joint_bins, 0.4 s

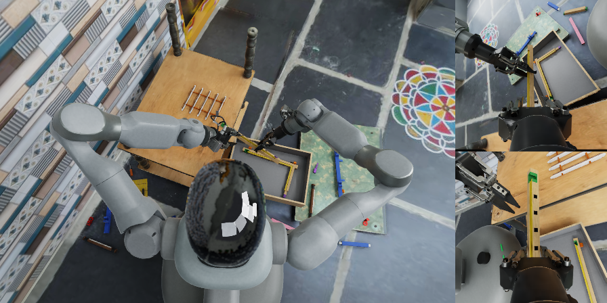R joints 40 40 -88 88 69 -41 -58, 428 -109 408, -23 58 -78, 84 -28 -46, 30. L joints 113 55 -68 -121 -40 11 10, 433 -19 465, 32 -56 -76, -67 43 -61, 41. Camera -41 0 1533, 36 2 -93, 9 -100 2

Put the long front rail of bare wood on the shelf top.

143 135 108 129 143 132 132 0 128 128 128 128 128 128 128 106
